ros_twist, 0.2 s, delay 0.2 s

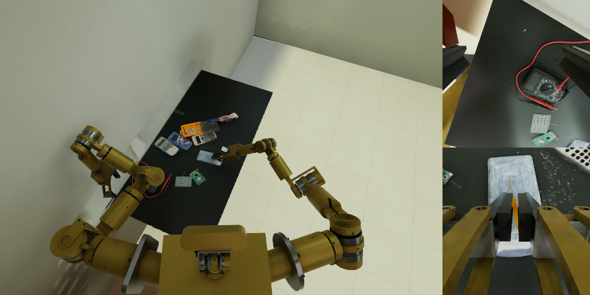R 588 -1 40, 27 61 -75, 91 -40 1, 5. L 343 495 178, -1 -1 -100, 100 2 -1, 91. Camera -113 -6 1324, 51 -2 -86, -3 -100 1

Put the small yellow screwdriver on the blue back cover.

right_twist: {linear: {x: 0.002, y: 0.000, z: -0.019}, angular: {x: 0.00, y: -0.01, z: -0.01}}
right_gripper: {position: 0.017}
left_twist: {linear: {x: 0.000, y: 0.000, z: 0.000}, angular: {x: 0.00, y: 0.00, z: 0.00}}
left_gripper: {position: 0.091}
